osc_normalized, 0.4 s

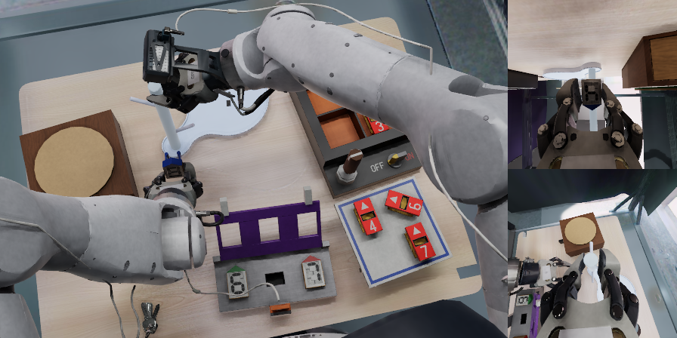R 550 113 243, 17 85 -50, 98 -19 0, 22. L 464 115 72, 66 -5 -75, 9 100 1, 36. Camera 128 39 1029, 32 -7 -95, -21 -98 0

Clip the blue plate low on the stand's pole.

[0.000, 0.000, 0.000, 0.000, 0.000, 0.000, 1.00, 0.093, -0.014, -0.055, -0.008, -0.114, 0.000, 1.00]
